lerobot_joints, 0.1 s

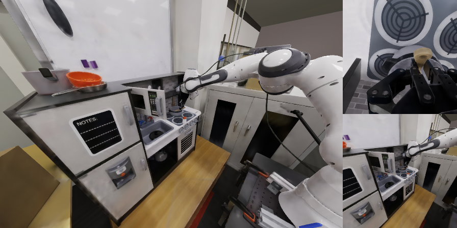R joints -44 57 48 -73 -39 125 -14, 786 -151 76, 23 7 -97, -29 96 0, 19. Camera 227 451 464, 67 -57 -48, -67 -74 -4
{"j1.pos": -44.0, "j2.pos": 56.8, "j3.pos": 48.2, "j4.pos": -72.6, "j5.pos": -38.5, "j6.pos": 125.0, "j7.pos": -13.7, "grip.pos": 21}

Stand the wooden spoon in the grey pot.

{"j1.pos": -44.0, "j2.pos": 56.9, "j3.pos": 48.2, "j4.pos": -72.6, "j5.pos": -38.6, "j6.pos": 124.9, "j7.pos": -13.7, "grip.pos": 0}
